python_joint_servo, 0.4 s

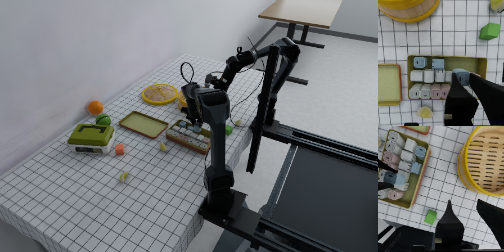R joints 33 70 -46 -4 51 21, 222 -174 120, 28 6 -96, 28 -96 2, 53. L joints -44 101 -72 -15 54 54, 233 2 93, -2 -30 -95, -100 4 1, 29. Camera -213 932 875, 37 -70 -61, -88 -47 1
right.servo_j([0.584, 1.222, -0.799, -0.068, 0.885, 0.358])
right.gripper.move(0.053)
left.servo_j([-0.775, 1.761, -1.262, -0.265, 0.943, 0.950])
left.gripper.move(0.029)

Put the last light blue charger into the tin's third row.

right.servo_j([0.573, 1.162, -0.746, -0.124, 0.853, 0.508])
right.gripper.move(0.054)
left.servo_j([-0.814, 1.823, -1.304, -0.259, 0.892, 0.948])
left.gripper.move(0.017)
